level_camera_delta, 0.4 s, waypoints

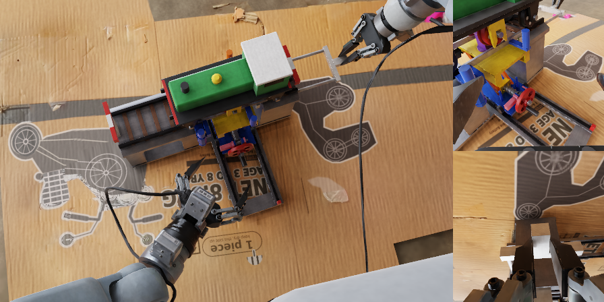R 254 1053 504, -47 87 -14, 30 0 -95, 16. L 2 1000 240, 49 34 80, 85 1 -53, 101. Camera 1206, 0 96 27, 100 0 0

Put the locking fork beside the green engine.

R489500497499500500484 L501500499500500500500
